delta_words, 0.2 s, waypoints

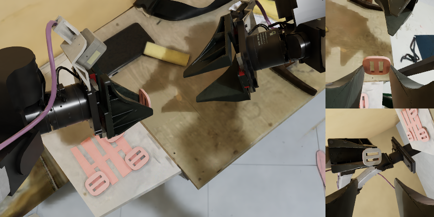R 7 537 287, -94 32 -4, 32 90 -29, 56. L -87 544 257, 87 28 41, 50 -41 -77, 37. Camera 708, -8 91 41, 100 9 0

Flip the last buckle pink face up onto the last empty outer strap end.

R right 18 down 1 away 10 tipaway 12 ccw 4 tipright 7 close 1 L left 34 down 12 away 4 ccw 5 tipleft 11 close 7
